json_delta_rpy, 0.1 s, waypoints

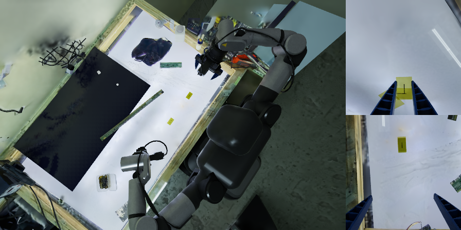R 301 -278 130, 0 30 -95, 100 0 0, 100. L 297 310 14, 0 0 -100, -75 66 0, 23. Camera 225 126 1114, 8 -11 -99, -81 -59 0

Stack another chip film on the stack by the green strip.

{"right": {"position": {"x": -0.1, "y": -0.4, "z": 0.1}, "rotation": {"roll": -0.5, "pitch": 0.0, "yaw": -0.1}, "grip": 1.00}, "left": {"position": {"x": -0.2, "y": 0.1, "z": 12.5}, "rotation": {"roll": -0.1, "pitch": -0.1, "yaw": 0.1}, "grip": 0.17}}
